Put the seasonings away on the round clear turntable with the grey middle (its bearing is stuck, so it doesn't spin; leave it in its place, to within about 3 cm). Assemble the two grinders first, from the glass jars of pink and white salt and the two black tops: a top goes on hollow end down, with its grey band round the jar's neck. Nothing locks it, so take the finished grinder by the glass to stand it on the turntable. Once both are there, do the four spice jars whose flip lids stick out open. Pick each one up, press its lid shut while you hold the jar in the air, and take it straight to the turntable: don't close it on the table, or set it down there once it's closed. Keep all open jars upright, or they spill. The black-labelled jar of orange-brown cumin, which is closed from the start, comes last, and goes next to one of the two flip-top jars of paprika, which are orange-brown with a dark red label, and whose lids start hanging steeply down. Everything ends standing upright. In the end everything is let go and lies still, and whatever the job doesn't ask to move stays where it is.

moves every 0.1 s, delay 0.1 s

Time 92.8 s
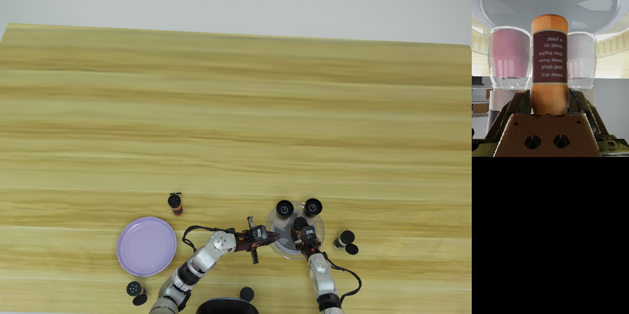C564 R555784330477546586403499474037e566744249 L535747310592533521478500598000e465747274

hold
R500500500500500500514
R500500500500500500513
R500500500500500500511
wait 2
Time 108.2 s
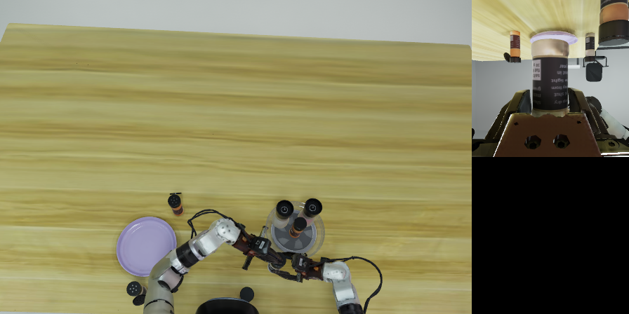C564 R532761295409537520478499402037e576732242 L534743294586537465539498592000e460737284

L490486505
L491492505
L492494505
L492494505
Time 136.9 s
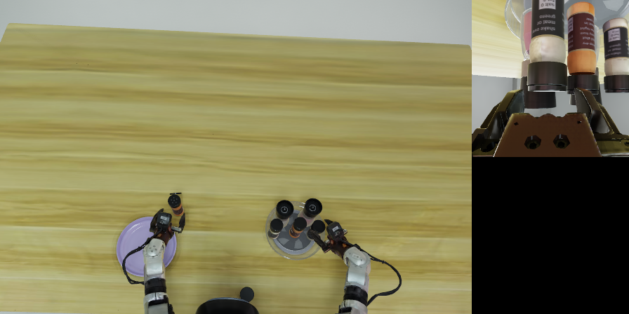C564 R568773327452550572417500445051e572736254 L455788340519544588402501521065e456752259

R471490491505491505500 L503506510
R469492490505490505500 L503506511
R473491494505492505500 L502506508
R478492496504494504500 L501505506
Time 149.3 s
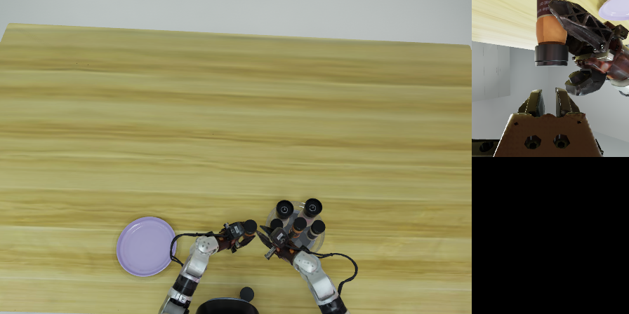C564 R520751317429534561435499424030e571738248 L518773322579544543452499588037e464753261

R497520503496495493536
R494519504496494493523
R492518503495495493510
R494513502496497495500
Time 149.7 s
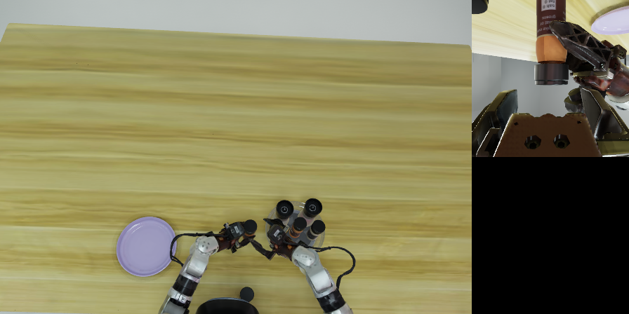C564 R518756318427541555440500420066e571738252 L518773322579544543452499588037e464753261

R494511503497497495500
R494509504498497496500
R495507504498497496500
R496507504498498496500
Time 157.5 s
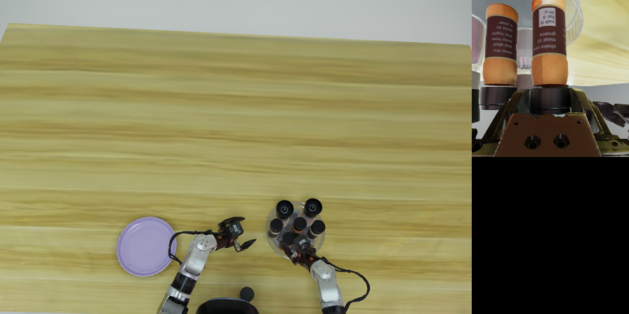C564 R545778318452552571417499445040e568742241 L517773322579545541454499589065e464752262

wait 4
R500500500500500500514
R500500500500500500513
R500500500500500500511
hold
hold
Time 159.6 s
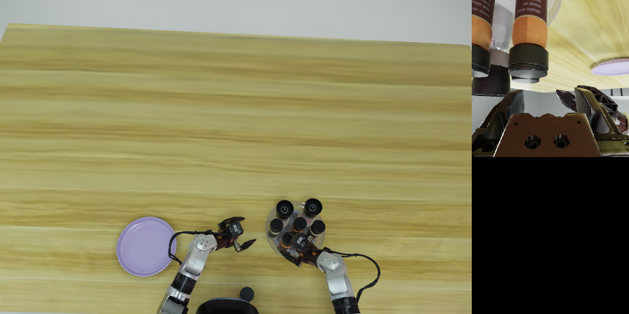C564 R539769312433558547443501418051e574735245 L517773322579545541454499589065e464752262

R486501476500478496500
R487503475500478496500
R488505475500478496500
R489506475500478496500
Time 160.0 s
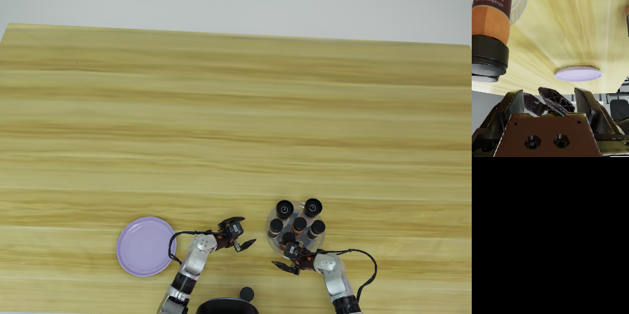C564 R534770303425561527467501406051e575733246 L517773322579545541454499589065e464752262

R491508475500478496500
R492510475500479495500
R493511476500479495500
R493512475500478495500
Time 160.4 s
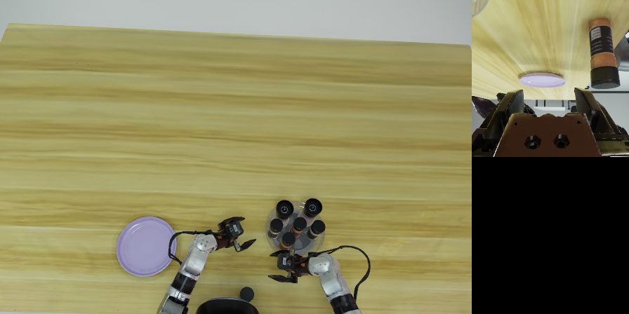C564 R530773293424564506493501400051e575733247 L517773322579545541454499589065e464752262

R494511477500480496500
R495511480499483497500
R496508484499486497500
R498505491500491498500
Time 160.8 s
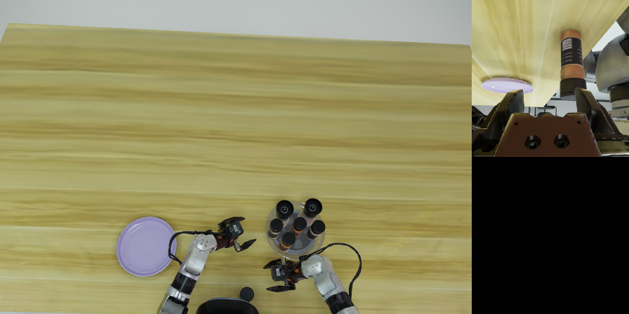C564 R527777285427568488517500401051e574733249 L517773322579545541454499589065e464752262

R499504493500493499500
R498504494500493499500
R498504494500494499500
R499504494500494499500e502495506
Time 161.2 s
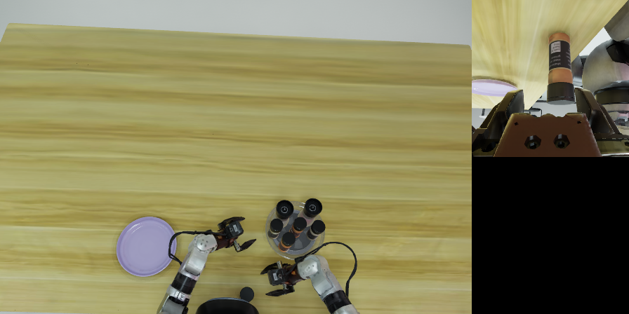C564 R526778282430569481526499403051e574734250 L517773322579545541454499589065e464752262

R499504494500494499500e502494506
R498504493500494499500
R497502494499496500500
R499501498
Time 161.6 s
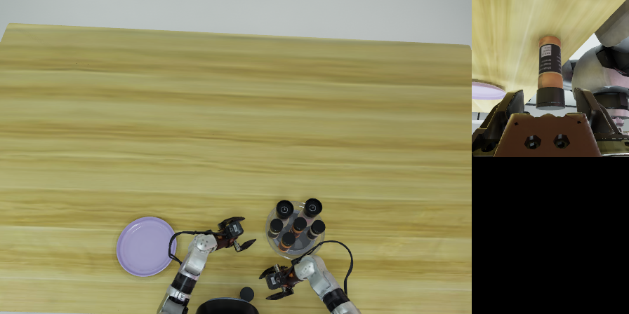C564 R526780279433570475534498406051e574733251 L517773322579545541454499589065e464752262

hold
hold
hold
hold
hold
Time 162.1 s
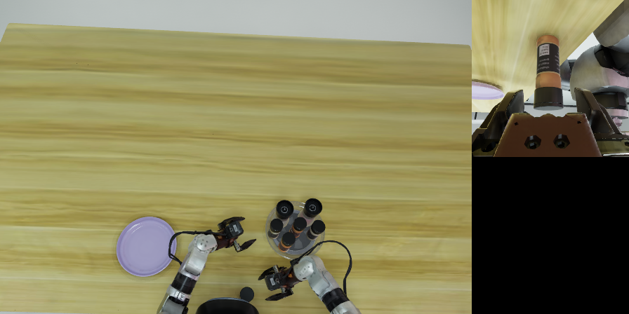C564 R525780279433570474535498406051e574733251 L517773322579545541454499589065e464752262

hold
hold
hold
R491503497500500500515
R483505493500500500515
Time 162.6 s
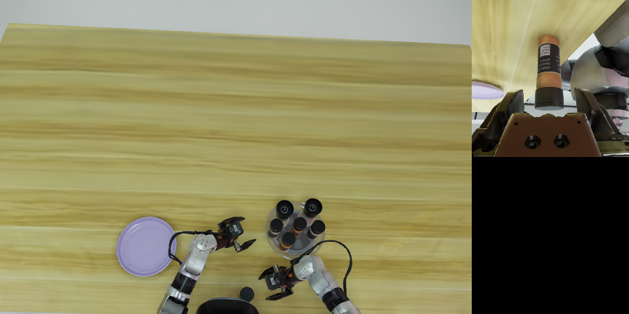C564 R525780279433570474535498406054e574733252 L517773322579545541454499589065e464752262

R485504494500500500509
R487504493
R487505493
R486505493
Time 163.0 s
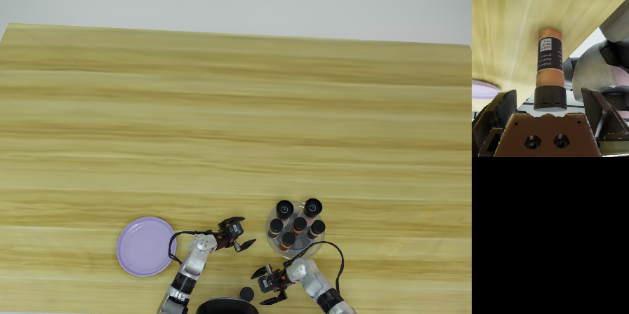C564 R520781277433570474535499406066e573735252 L517773322579545541454499589065e464752262

R489504494
R494503495
R494502495
R493502495
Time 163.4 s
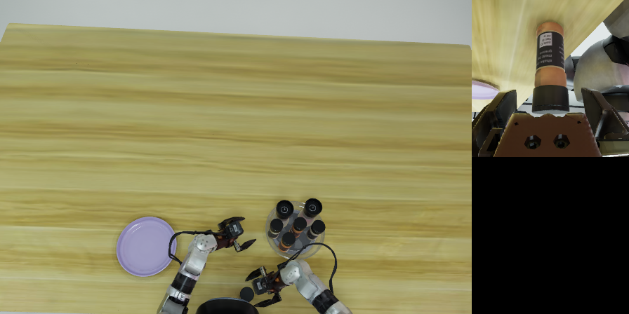C564 R516783276433570474535499406066e572737252 L517773322579545541454499589065e464752262

R492503495
R492503495
R493503495
R495502496
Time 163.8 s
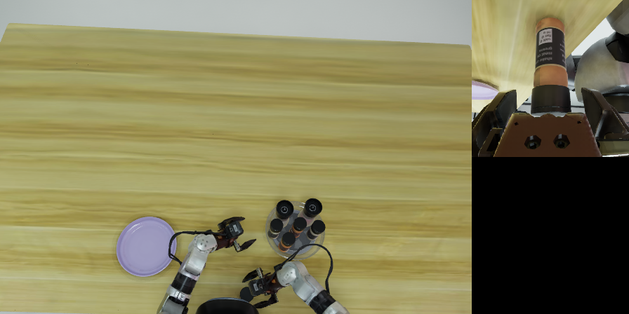C564 R514783275433570474535499406066e571738252 L517773322579545541454499589065e464752262

R497501497
R498500497
R499500497
R499500497
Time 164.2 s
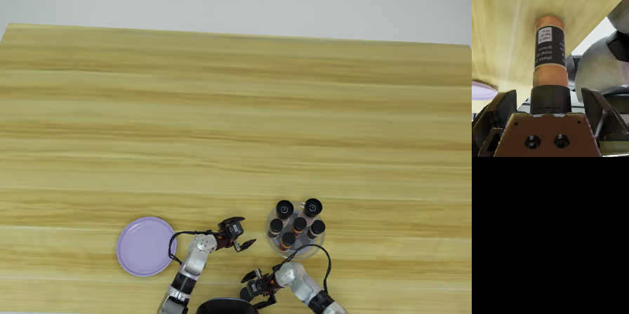C564 R513783275433570474535499406066e571738252 L517773322579545541454499589065e464752262

R499500497
hold
hold
hold
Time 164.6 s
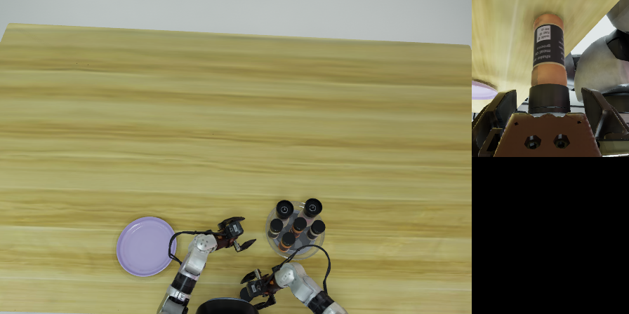C564 R513783274433570474535498406066e571738252 L517773322579545541454499589065e464752262

hold
hold
R500500500500500500460
R500500500500500500460
R500500500500500500460
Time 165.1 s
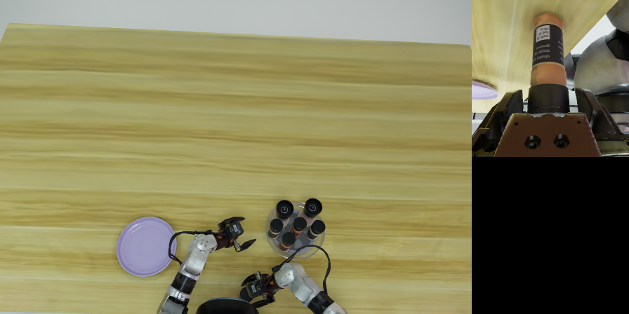C564 R513783274433570474535498406047e571738252 L517773322579545541454499589065e464752262

R500500500500500500461
R500500500500500500461
R500500500500500500461
hold
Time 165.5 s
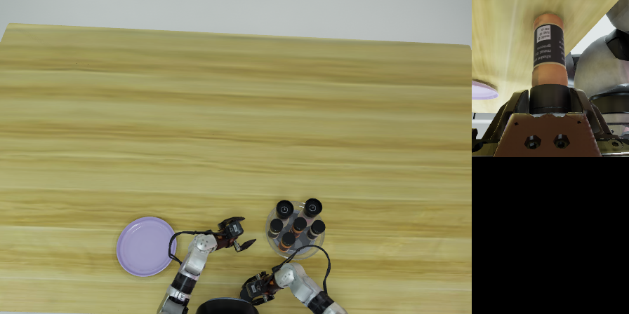C564 R513783274433570474535498406040e571738251 L517773322579545541454499589065e464752262

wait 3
R510488504500501500490
R520475507
R529472512500507501490
R530476514500512502490
R531481515501514503490
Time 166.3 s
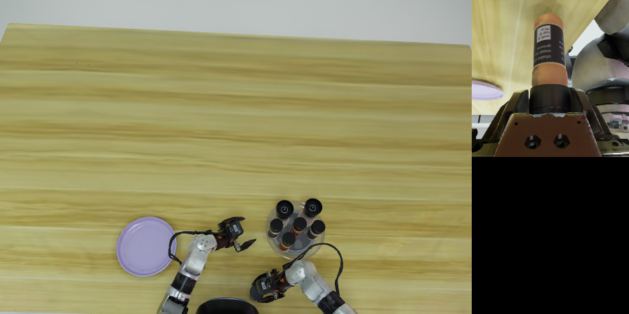C564 R522778276434572477530497405040e575732250 L517773322579545541454499589065e464752262

R532484518502515503490
R534486520502516502490
R535488520502516502490
R536488522503516502490
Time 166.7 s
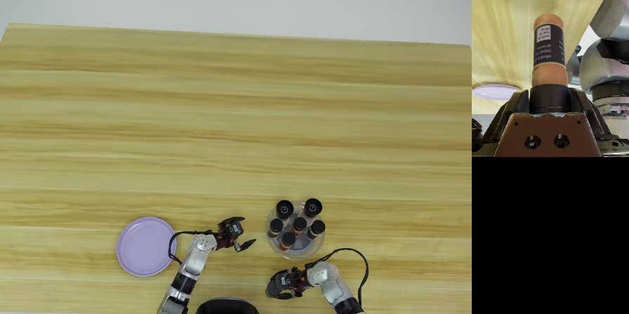C564 R534774280431571488514496401040e578726245 L517773322579545541454499589065e464752262

R537488523503516502490
R537489523503515501490
R536489526502516501490
R535489529502516501490
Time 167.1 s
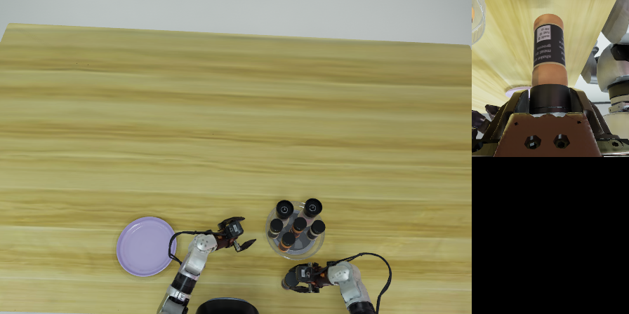C564 R546772286429570501496497400040e579723243 L517773322579545541454499589065e464752262

R534489530502516500490
R525490535502517500490
R517491540501517501490
R511492540501517501490
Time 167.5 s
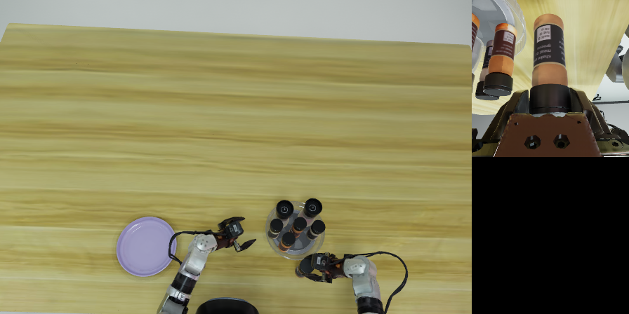C564 R555769296431571515478499402040e579723246 L517773322579545541454499589065e464752262

R507503538500517501490
R503510535499516500490
R502512532500514499490
R505507519499509498490
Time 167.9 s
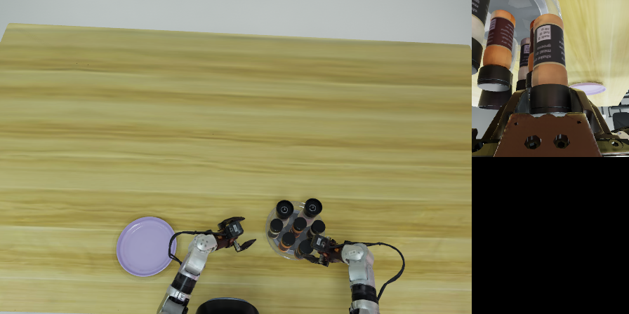C564 R555770309433569526462498408040e577727253 L517773322579545541454499589065e464752262

R505510510500504499490
R504512506
R503513505
R504509505
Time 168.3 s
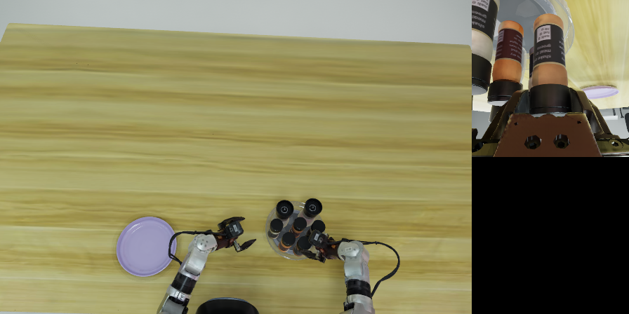C564 R556776312434570529457496410040e575730256 L517773322579545541454499589065e464752262

R504505505
R503504505
R503504504
R502504504
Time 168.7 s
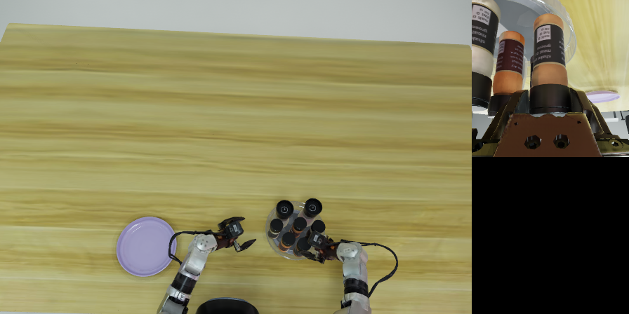C564 R556780312435570529457497410040e573732257 L517773322579545541454499589065e464752262

R503504504
R502503505
R503501505
R502500504
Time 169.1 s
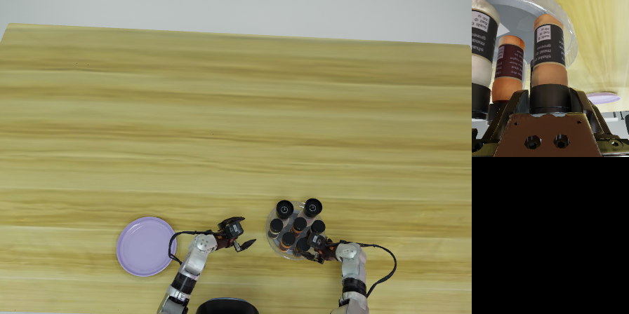C564 R556781312435570529457497410040e573733258 L517773322579545541454499589065e464752262

R502499503
R502499502
R502499502
R502499502
R502499502
R502499502
R501499502
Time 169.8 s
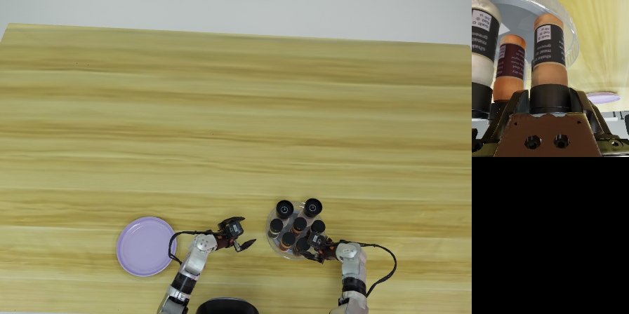C564 R556781312435570529457498410040e572733259 L517773322579545541454499589065e464752262

hold
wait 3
R500499500500500500514
R500500500500500500513
R500500500500500500511
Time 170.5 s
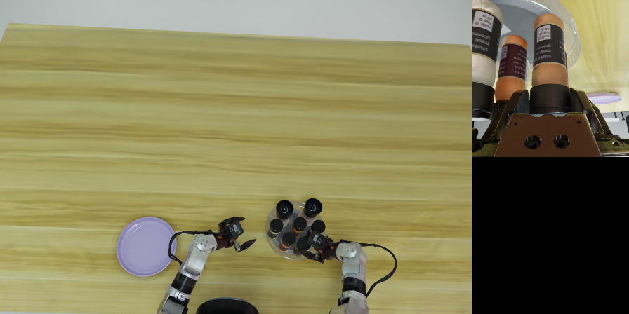C564 R556781313435570530456498410045e572733259 L517773322579545541454499589065e464752262

hold
hold
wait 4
R510487494
R521475489500501499500
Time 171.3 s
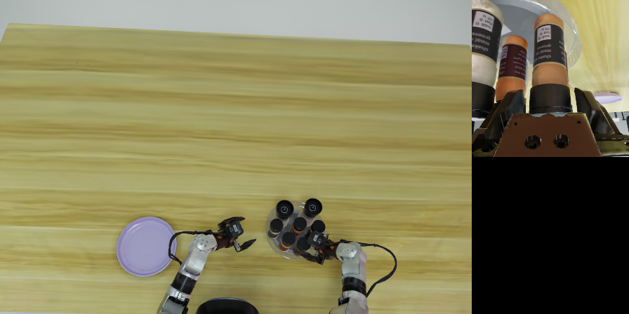C564 R557781313435570530457498410051e573732258 L517773322579545541454499589065e464752262

R523457488
R517447491500502501500
R511445492
R506450491
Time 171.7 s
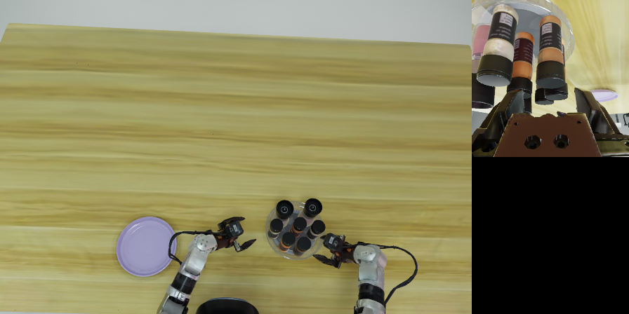C564 R566767308439573530455499411051e578724253 L517773322579545541454499589065e464752262

R501469494501501503500
R498484499
R498495501
R500497501
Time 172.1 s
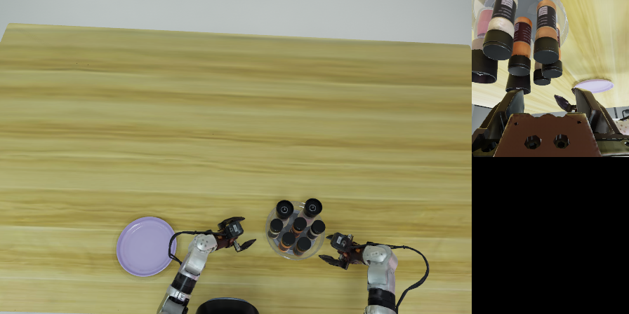C564 R567758306438572530455499411051e580717249 L517773322579545541454499589065e464752262

R501497501
R501498500
hold
hold
